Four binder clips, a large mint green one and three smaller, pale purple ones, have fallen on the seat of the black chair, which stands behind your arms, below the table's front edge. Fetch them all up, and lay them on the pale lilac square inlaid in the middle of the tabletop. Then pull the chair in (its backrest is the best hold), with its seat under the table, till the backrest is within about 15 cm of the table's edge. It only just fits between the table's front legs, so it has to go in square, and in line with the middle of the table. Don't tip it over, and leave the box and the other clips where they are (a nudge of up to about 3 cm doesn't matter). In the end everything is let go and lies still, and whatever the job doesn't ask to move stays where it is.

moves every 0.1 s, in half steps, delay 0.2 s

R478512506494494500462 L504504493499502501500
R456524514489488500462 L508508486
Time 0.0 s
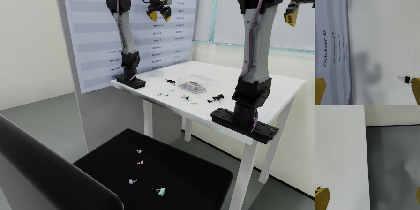C526 R628509418535589529567498426095 L506507548533589532567501426094

R434538517484484499480 L511512477499504504500
R424538513482482496500 L512512473497504506500
R448522503487490493500 L507502479
R453524500486490495500 L504502479500500503500
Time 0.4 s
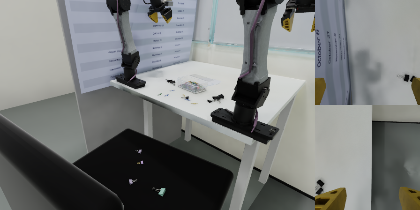C526 R621514421531591526573495432057 L507509546532590530565502424094

R450532500484490496500 L504506473499500504500
R452532501484490499500 L504506473
R446534499484488499500 L503504470497502503500
R442536494484486499500 L502504469497500503500
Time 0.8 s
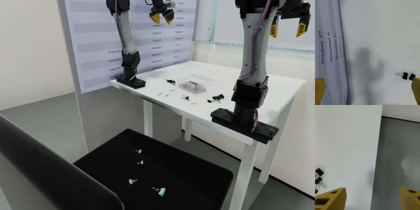C526 R612519423529593522579489440057 L509510544531591528563503423094

R446534493484486499500 L499504472
R443534490484486502500 L501508467496502504500
R442538489483486500500 L501508467497502506500
R447536486484486502500 L499506469
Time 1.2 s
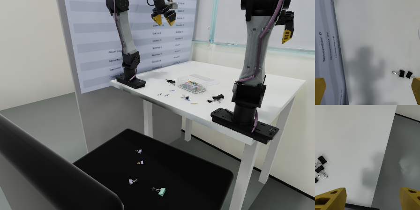C526 R602524424527595519585486450057 L512512540530592527561503421094

R443538482482486502500 L499508466497502506500
R440538482482484502500 L499510466497500506500
R447534483484486502500 L498508470496500504500
R444536477483484503500 L498508468496500504500
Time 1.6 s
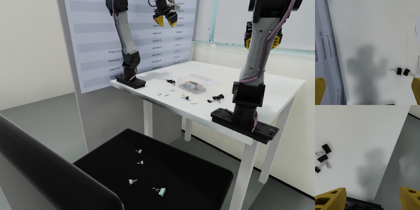C526 R593530425523596515591484461057 L514513536529592525559503419094

R443538476483484503500 L498510468496500507500
R448532476484484502500 L498508468497502506500
R446534473483484503500 L498510468496500507500
R440534473483482506500 L498512468496500507500
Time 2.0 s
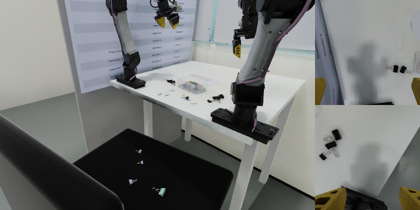C526 R583536424519598510595484474057 L516515532528593523556503417094

R450530474485484505500 L496508472496500507500
R444532472485484507500 L498512470496500507500
R437534470483482509500 L498512470496500507500
R443530473485484507500 L498514473496500507500
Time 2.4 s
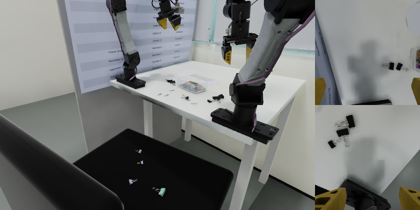C526 R575541423517598506598484486057 L518517528527594521554503416094

R441532472483484509500 L499514472496500507500
R437536470482482510500 L501516470496502510500
R444532472483484509500 L501514473496502510500
R441534469483482509500 L502516474496502510500
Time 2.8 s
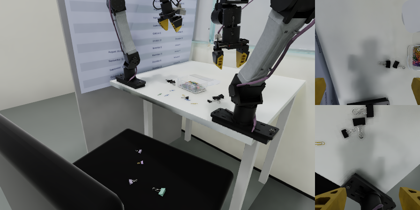C526 R565546420513599502599487499057 L519518524526595519552503415094

R436534469485482510500 L501518473496500510500
R443532468486482509500 L498516476496500510500
R441534466485482510500 L499516475496500510500
R438536463486482509500 L501516473496500510500
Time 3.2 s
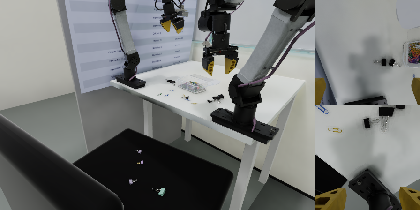C526 R555551416508600497599492513057 L522520519524596517549503413094

R444532466486484509500 L499516475496502510500
R441534463486482509500 L499516475496502510500
R440536462488482510500 L499516475496500510500
R444534460489482509500 L499516475496500510500
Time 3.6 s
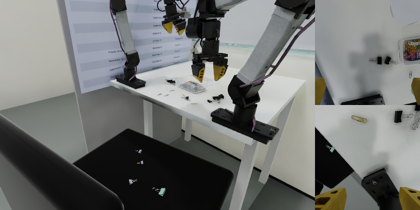C526 R546556412505600493597497525057 L524522515523596515547502412094

R442538459489482509500 L501516473496502510500
R440540459490482507500 L501516473496502510500
R444540460490482507500 L499516475496502510500
R444544458492482506500 L499516475496502510500
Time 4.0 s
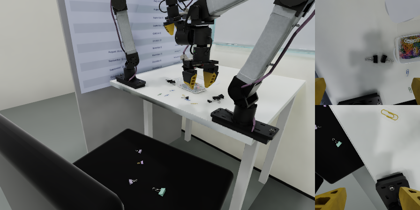C526 R536561408501599490593502537057 L525524511521597513545502411094

R444546458493482507500 L501516473496502510500
R448546456494482506500 L502516474496502510500
R448550456496482507500 L502516474495502509500
R448552453497482506500 L502514474495500509500
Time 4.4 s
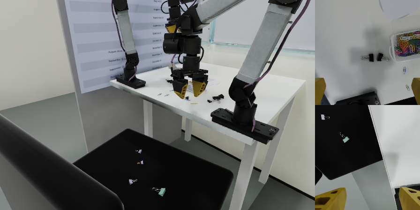C526 R527568401500599487587506549057 L527525508519598511542502409094

R449554455499482504500 L504514473496502507500
R452560455499482504500 L505514472496502507500
R455566457502482504500 L505514472496502507500
R458570457503480506500 L506514470493502507500
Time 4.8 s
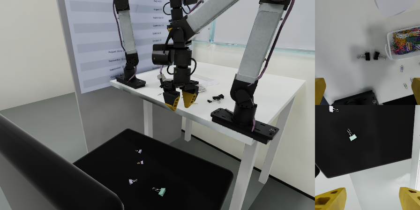C526 R519576394499599487580508559057 L529527504516598509540502408094

R469552468502486504500 L502512477494502506500
R472556471504486504500 L502510477494502506500
R472562471504484504500 L504510476494502506500
R476578464507478501500 L505512472495504509500
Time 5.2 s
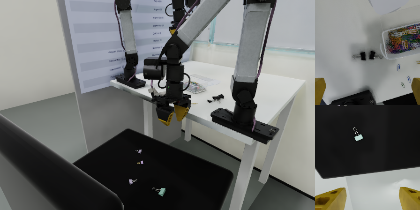C526 R513586388499599487573509568057 L530529501515599508538501407094

R485564475507484501500 L504512476496502507500
R483564481509484503500 L504508476494502506500
R480568481510484504500 L505504474496502504500
R482582475510478501500 L506506473494502506500
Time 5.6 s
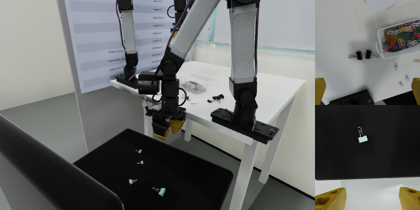C526 R509596383500599489565509575057 L532531497513599506536501407094

R490566479508482500500 L506506476496502504500
R488564483510482501500 L507502479494502503500
R485568483510482504500 L508500477
R487580479511478503500 L508502474494502503500
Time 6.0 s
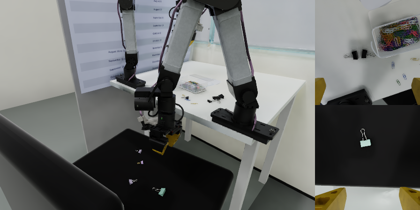C526 R507608378500600491558507581057 L533533494511599504534501406094

R485566483510480501500 L508502477496502504500
R480554486510482504500 L507500479
R479544491509484505500 L507496481496500502500
R487544490509484503500 L505494483
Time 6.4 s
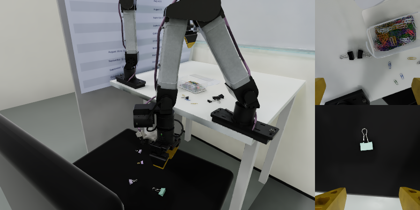C526 R507619375502600495551503586057 L534535491509600503532500405094

R498540493507486498500 L505494486496500502500
R500534494507488498500 L505494486
R500528497507490498500 L504494487
R503524497506490497500 L503492489
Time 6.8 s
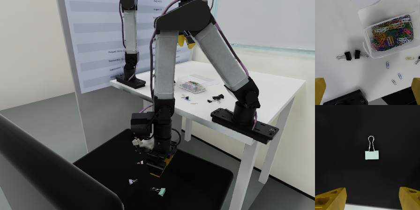C526 R504625373500600497545503589057 L535535490509600502531499405094

R504524498506490497500 L501492490497502500500
R507524498507490496500 L503492489
R510524498506490494500 L503492489
R510520498506492494500 L501492490
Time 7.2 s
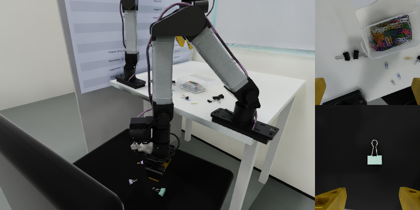C526 R502628372499600498543502590057 L535536489509600502531499405094

R510512501506494494500 L501492493
R511508503504496496500 L500492494
R514508502504496496500 L500492494
R516508504506496494500 L500494494
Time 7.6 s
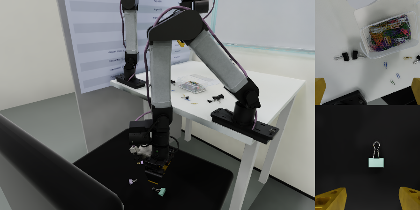C526 R502630371499600499541502591057 L536536488509600501530498405094

R517508502504496493500 L498496496
R517506502504496493500
R513504504503498494500 L494500500
R509502503 L494500500
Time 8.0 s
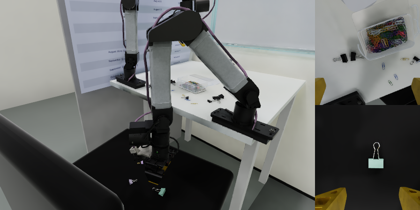C526 R502631371499600500540501592057 L537535487511599500530497405094

R506500503
hold
hold
hold
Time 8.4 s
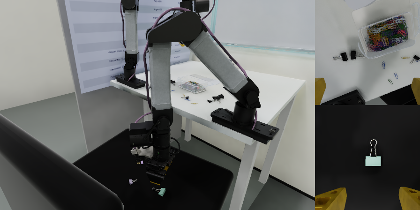C526 R504631372501600501539499592057 L536535487509600500530498405094

hold
hold
R500530500
R500560500499502501500
R501564501
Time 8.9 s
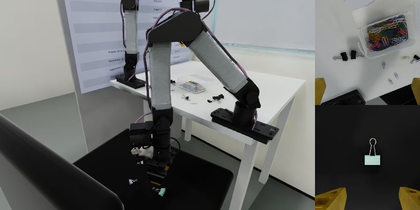C526 R504631372502600501539498592057 L536535487509600500530498405094

R499566501499504504500
R486564500499506507500
R476562499499506510500
R483556500499508510500
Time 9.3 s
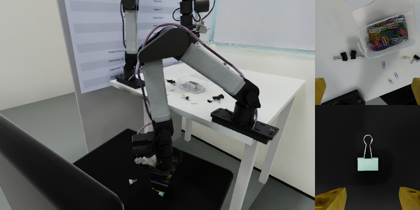C526 R507642372505600501539497592057 L536535487509600500530498405094

R487536502499506507500
R487526502499506507500
R486516500499506507500
R489510500499506507500
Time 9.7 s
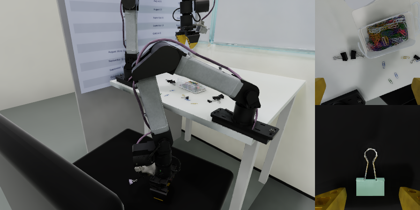C526 R506651372504600501540497592057 L536535487509600500530498405094

R494506503499506504460
R496504502500506503460
R500504503500506503461
R502504504500504500474
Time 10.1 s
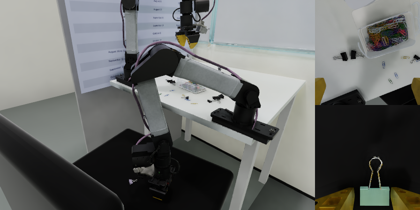C526 R505652372502600501540499592033 L536535487509600500530498405094

R502504504500506500474
R501504501500504500474
R501484501
R501464501
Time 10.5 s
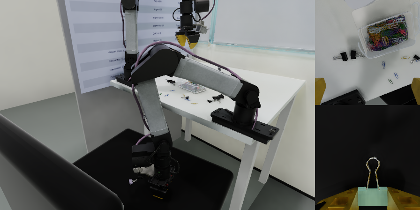C526 R504652372502600501540499591028 L536535487509600500530498405094

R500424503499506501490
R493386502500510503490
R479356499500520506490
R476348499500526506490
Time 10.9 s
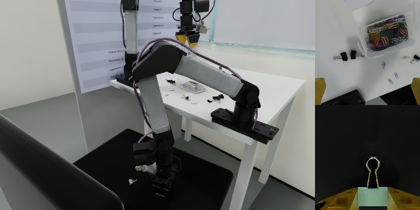C526 R507647372504600501542498591028 L536535487509600500530498405094

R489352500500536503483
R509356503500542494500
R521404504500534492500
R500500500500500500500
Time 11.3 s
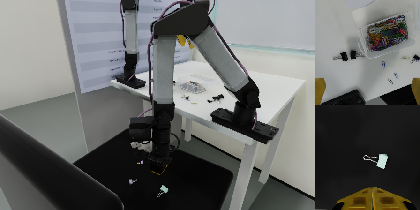C526 R502624371497600500552501585000 L536535487509600500530498405094

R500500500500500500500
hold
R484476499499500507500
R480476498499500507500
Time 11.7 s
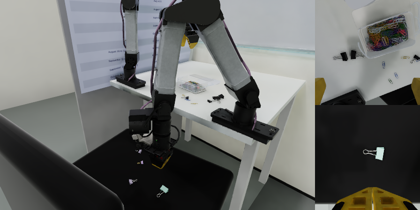C526 R503620372499600500558500581000 L536535487509600500530498405094

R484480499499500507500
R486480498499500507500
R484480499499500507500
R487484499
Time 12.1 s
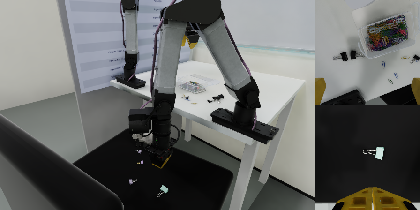C526 R502619372499600500558500581000 L536535487509600500530498405094

R494492500
hold
R504500501
hold
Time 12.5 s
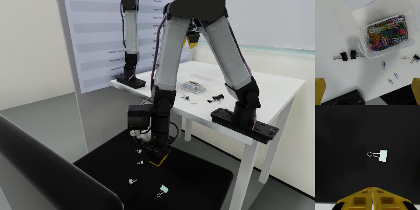C526 R500617371495600500558503581000 L536535487509600500530498405094

hold
hold
R503504500500490500540
R503508500500478500540
R501512501500466500540
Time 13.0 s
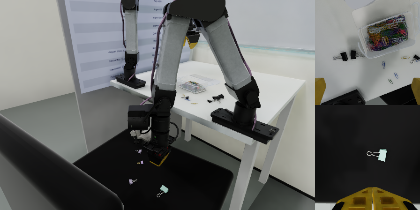C526 R501617371496600500558502582007 L536535487509600500530498405094

R500516503500458500518
R503520503500450500511
R506526500501446499500
R508530500500442497500
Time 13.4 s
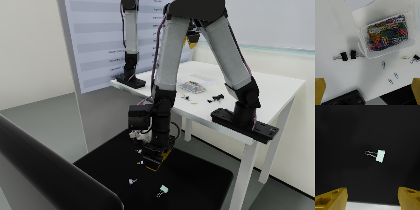C526 R501617372496600500546502589056 L536535487509600500530498405094

R511532500500442497500
R510532501498440496500
R508530500497440497500
R510532498497440497500
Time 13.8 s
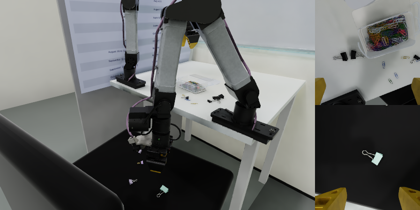C526 R502619373497600500522500598057 L536535487509600500530498405094

R506530497499440499500
R507530496497438497500
R507530496497438497500
R506530497496438499500
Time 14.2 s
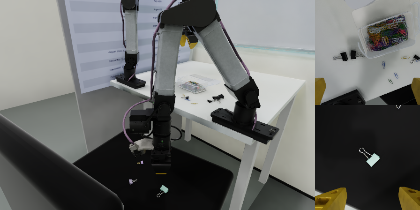C526 R503622374498600501495499600057 L536535487509600500530498405094

R503530497496440499500
R501530496496440499500
R503530494496438499500
R503530494494438500500
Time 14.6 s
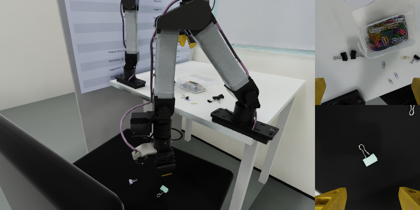C526 R504625375499600501468499595057 L536535487509600500530498405094

R501530496494438500500
R501530496496440499500
R503530494494440497500
R501524493494454497500
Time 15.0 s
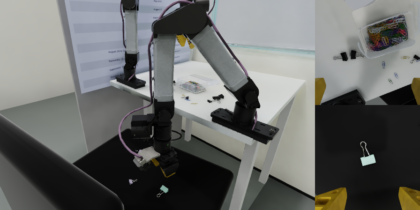C526 R504627375499600500443499582057 L536535487509600500530498405094

R503520491493470499500
R503516491493484499500
R504516490494492497500
R507516490494494497500
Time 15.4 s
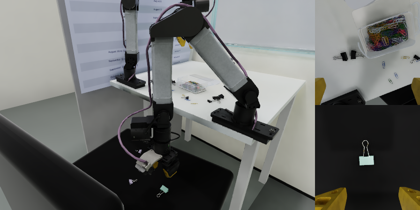C526 R504629376499600500427499569057 L536535487509600500530498405094

R507516490494496497500
R505512491494496497500
R501506493
R497502494
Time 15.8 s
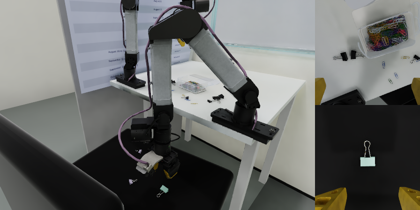C526 R504630375500600499426501567057 L536535487509600500530498405094

hold
hold
hold
hold
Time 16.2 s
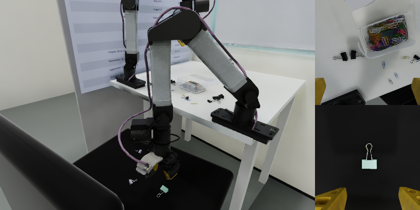C526 R504631375500600497425502566057 L536535487509600500530498405094

R506530503503502500500
R509560503
R510564504506502500500
R506566506507504501500
R492564506507504507500
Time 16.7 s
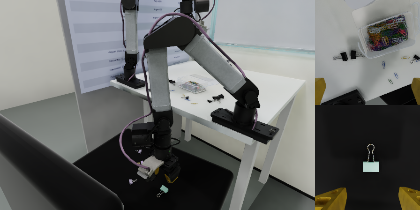C526 R506636375502600497425503566057 L536535487509600500530498405094

R486564506509504508500
R493556504509502505500
R496538504509502505500
R492526503507502507500
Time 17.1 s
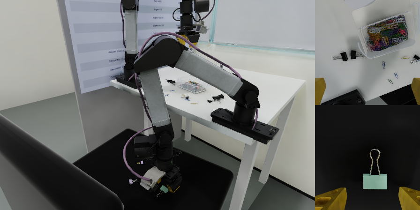C526 R508648375503600499426503567057 L536535487509600500530498405094

R492514506506502506500
R494508506506502503500
R497504506506502503460
R496504504506502503460
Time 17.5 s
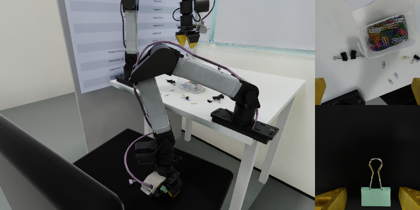C526 R507652375501600500426501567057 L536535487509600500530498405094

R502504504503502500462
R507504504504502498474
R507504504504502498474
R509504503504502498474
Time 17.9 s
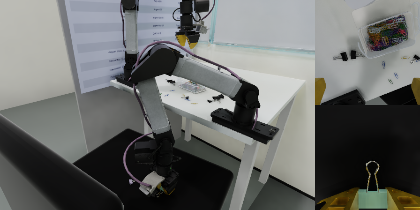C526 R506652375500600500426499567027 L536535487509600500530498405094

R507484501
R507464501
R503424503501504499490
R496386502500508500490
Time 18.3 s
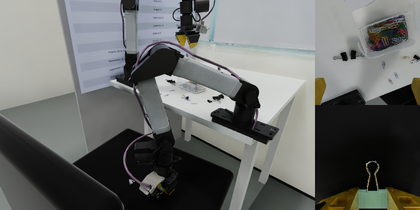C526 R506652375500600501426499567027 L536535487509600500530498405094

R479356499500518506490
R476346499500526506490
R490350502500534500490
R509354503500540494490
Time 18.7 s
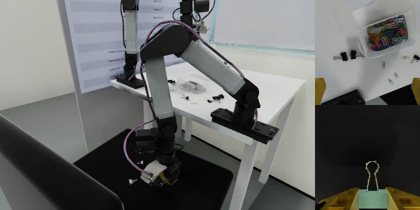C526 R507636375499600501429499571027 L536535487509600500530498405094

R520402505501532490490
R528446505501522490490
R531484505501512487490
R526492505501506490490
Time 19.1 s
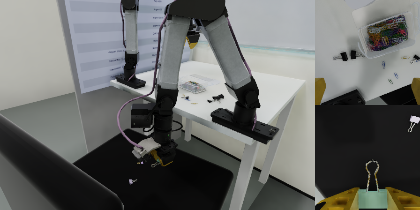C526 R503617375496600501441497581027 L536535487509600500530498405094

R511490503
R506490503
R500490503
R496490502
